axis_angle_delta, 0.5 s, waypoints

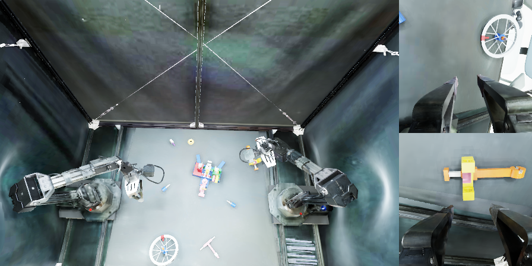R 225 -340 90, 6 1 -100, 95 29 6, 45. L -4 241 151, -48 -37 -79, -79 -21 58, 26. Camera -202 5 1269, 43 -2 -90, 2 -100 3

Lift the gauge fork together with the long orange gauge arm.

right position: 0.0 -0.2 -5.2; rotation: -0.35 0.92 -0.17 0.8; gripper: 4.6
left position: 0.0 0.0 0.0; rotation: 0.18 0.57 0.80 0.1
